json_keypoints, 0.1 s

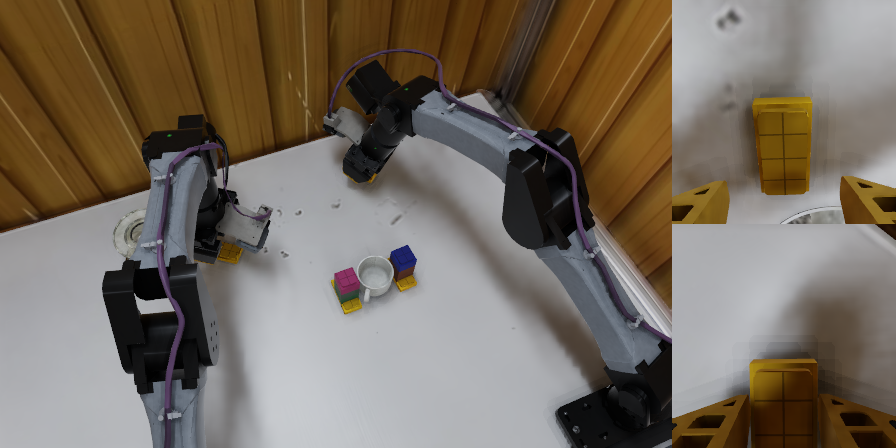R 556 -112 25, 30 23 -92, 61 -79 0, 31. L 479 181 44, 0 0 -100, -81 58 0, 50. Camera 5 145 803, 49 -19 -85, -36 -93 0
{"right": {"points": [519.8, -139.8, 135.7, 540.8, -91.7, 24.9, 571.7, -132.1, 24.9]}, "left": {"points": [479.0, 181.1, 164.2, 450.6, 201.1, 44.0, 507.7, 160.2, 44.3]}}

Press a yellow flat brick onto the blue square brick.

{"right": {"points": [512.3, -139.1, 179.9, 547.1, -103.4, 70.3, 558.6, -119.7, 70.4]}, "left": {"points": [479.0, 181.1, 164.2, 450.9, 200.8, 44.1, 507.4, 160.4, 44.3]}}
